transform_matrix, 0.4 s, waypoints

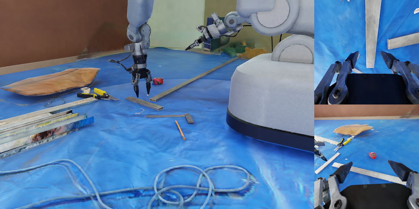R 430 -319 233, 80 23 -55, 27 -96 -1, 101. L 471 89 56, -9 3 -100, -25 -97 0, 67. Camera -178 1051 397, 48 -81 -32, -86 -51 0
right matrix: 0.529 0.272 0.804 0.430 0.141 -0.962 0.233 -0.319 0.837 -0.010 -0.548 0.233; gripper: 0.101
left matrix: 0.965 -0.245 -0.091 0.471 -0.244 -0.969 0.027 0.089 -0.095 -0.003 -0.995 0.056; gripper: 0.067

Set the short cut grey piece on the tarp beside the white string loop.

left matrix: 0.963 -0.256 -0.085 0.471 -0.255 -0.967 0.019 0.084 -0.087 0.003 -0.996 0.112; gripper: 0.101
